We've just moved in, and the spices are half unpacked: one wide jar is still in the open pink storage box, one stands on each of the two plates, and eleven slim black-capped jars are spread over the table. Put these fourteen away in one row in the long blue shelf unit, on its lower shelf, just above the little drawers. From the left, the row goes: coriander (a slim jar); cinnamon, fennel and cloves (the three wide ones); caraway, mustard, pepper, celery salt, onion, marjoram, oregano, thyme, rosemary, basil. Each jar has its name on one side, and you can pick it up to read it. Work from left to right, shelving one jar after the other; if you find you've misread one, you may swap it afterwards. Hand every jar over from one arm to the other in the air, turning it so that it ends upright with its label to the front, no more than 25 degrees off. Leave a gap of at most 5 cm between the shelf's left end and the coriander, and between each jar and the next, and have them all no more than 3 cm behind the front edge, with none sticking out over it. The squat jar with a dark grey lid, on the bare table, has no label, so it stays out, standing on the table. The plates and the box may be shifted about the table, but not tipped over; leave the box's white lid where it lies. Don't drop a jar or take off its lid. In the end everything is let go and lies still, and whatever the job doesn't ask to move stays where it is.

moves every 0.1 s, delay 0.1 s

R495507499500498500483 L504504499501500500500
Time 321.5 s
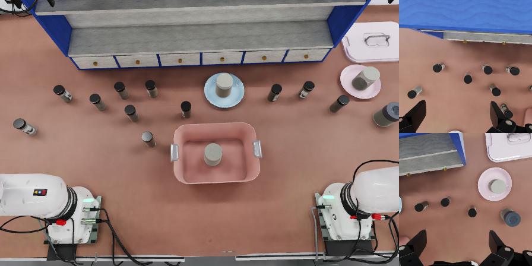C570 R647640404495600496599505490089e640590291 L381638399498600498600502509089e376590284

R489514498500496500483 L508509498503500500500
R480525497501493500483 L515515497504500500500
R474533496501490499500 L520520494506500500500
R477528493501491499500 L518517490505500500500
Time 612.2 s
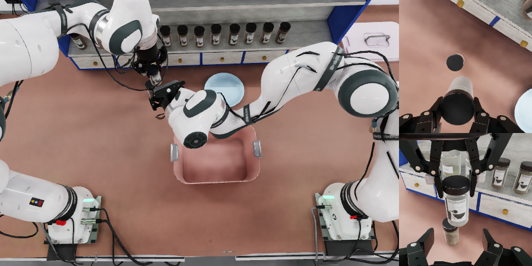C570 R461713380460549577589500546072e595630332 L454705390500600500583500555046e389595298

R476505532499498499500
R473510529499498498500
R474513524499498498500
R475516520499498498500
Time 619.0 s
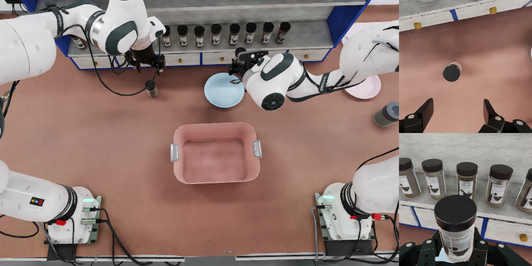C570 R540718415481553583597500523044e630604323 L450707391500600500599500485072e388595298

R533485508503499501490 L498514507500512500500
R533486509503499500490 L497514508500512500500
R533487509503499500490 L497514508500512500500
R531487508503499500490 L497513508500512500500
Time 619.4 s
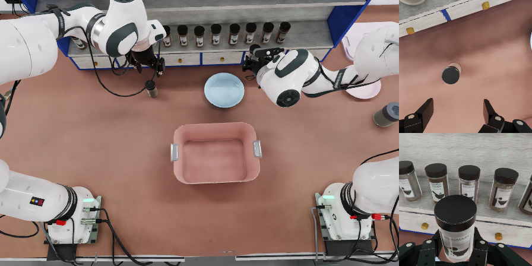C570 R556717419484553583598500518044e633600317 L449710391501600499596499472072e388596300

R531487508503499501490 L497513507500512500500
R532487509504498500490 L497513507501512500500
R531487509504498500490 L498513507501512500500
R532488510503499500490 L498514507501512500500
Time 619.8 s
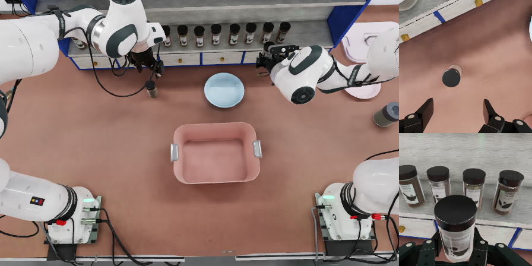C570 R570717422487552584599500515044e635598314 L448712392501600500592499461072e388596301

R531488510 L498514506500512500500
R530488511503499500490 L498514506500512500500
R530488511503499500490 L498514506500512500500
R530488511503499500490 L499513507500512500500
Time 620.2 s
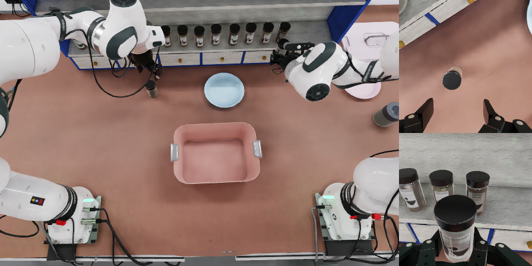C570 R583716425490552585599501511044e637597312 L447714392501600499587499451072e388597302

R529488511502498500490 L499513507500512500500
R530489514502498500490 L499513507501513500500
R530489516502498499490 L499514507501513500500
R526489517503498499490 L499514506500512500500
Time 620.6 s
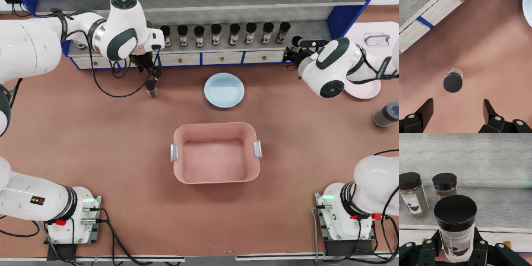C570 R599716429494552585600501507044e640596310 L447717393500600500580500440072e388597303

R518491527503498500490 L498515505500513500500
R511492537503497500490e528513522 L498516506500515500500
R499492534502496501490e527513522 L499513506500512500500
R489497540501494501490 L499514506500512500500
